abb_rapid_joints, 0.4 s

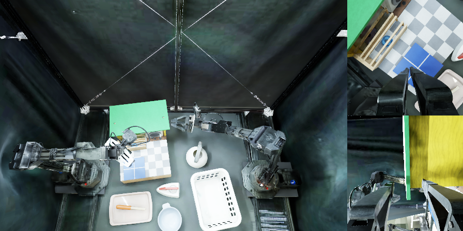R joints -41 17 29 138 54 -62, 250 17 210, 13 99 -1, 0 -1 -100, 41. L joints 3 -31 29 18 75 -50, 72 227 246, 30 -27 -91, -65 -76 0, 0. Camera -218 11 1244, 44 0 -90, 2 -100 0
T_ROB_R: MoveAbsJ [-41.5,17.0,28.7,138.0,54.0,-62.1], vmax, fine, tool0;
T_ROB_R: g_MoveTo 41.2;
T_ROB_L: MoveAbsJ [2.7,-30.7,29.4,17.9,75.2,-49.7], vmax, fine, tool0;
T_ROB_L: g_MoveTo 0.0;

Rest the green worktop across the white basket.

T_ROB_R: MoveAbsJ [-38.8,20.8,22.2,139.8,51.3,-61.8], vmax, fine, tool0;
T_ROB_R: g_MoveTo 40.2;
T_ROB_L: MoveAbsJ [2.7,-30.7,29.3,17.9,75.2,-49.6], vmax, fine, tool0;
